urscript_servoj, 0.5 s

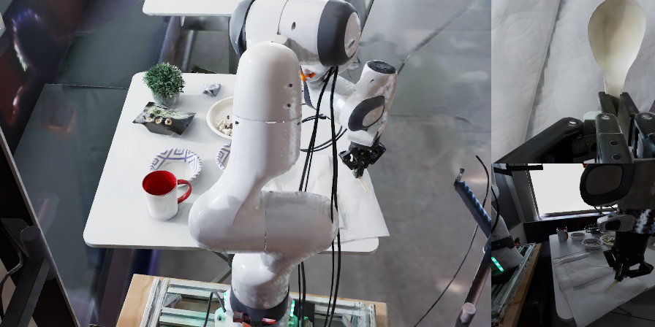R joints 7 24 -31 -132 23 151 113, 465 -227 57, -2 -1 -100, 45 -89 0, 10. Camera -565 -30 1063, 71 8 -70, 13 -99 1
servoj([0.1257, 0.4202, -0.5362, -2.3121, 0.4010, 2.6415, 1.9687])
rq_move(226)

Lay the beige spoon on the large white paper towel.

servoj([0.1087, 0.4467, -0.5286, -2.3424, 0.5108, 2.6897, 2.0556])
rq_move(255)
